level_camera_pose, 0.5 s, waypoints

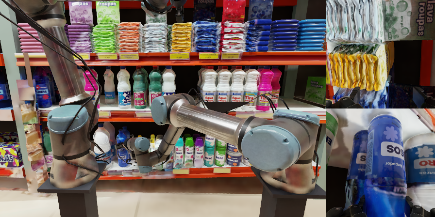R -274 525 1194, -55 33 77, -81 4 -59, 63. L 92 -235 1028, 21 24 95, 5 -97 23, 87. Camera 279, 0 23 97, 100 0 0
R432631548445533577419504441063 L523441507521524595505403523087

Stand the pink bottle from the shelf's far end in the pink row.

R432631547446534577419504441077 L523441507521524595505403524088
